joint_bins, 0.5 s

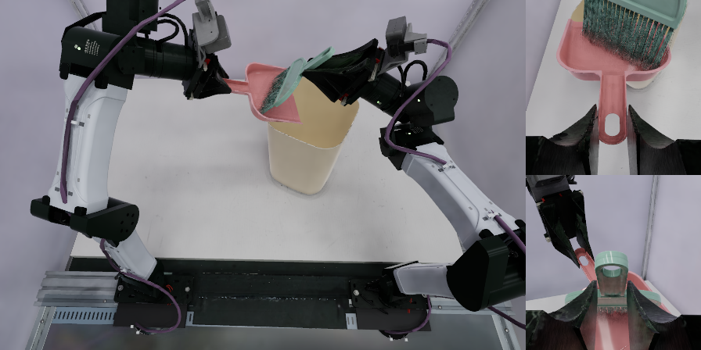R joints 17 79 67 48 -49 28, 322 -69 462, 30 87 39, 94 -33 2, 24. L joints -17 100 137 -76 46 45, 323 96 422, 32 -84 -44, -94 -23 -25, 26. Camera -122 13 835, 50 2 -87, 2 -100 -1

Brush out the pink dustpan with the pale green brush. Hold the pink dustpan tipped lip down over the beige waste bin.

92 142 117 178 95 175 0 128 128 128 129 128 127 0
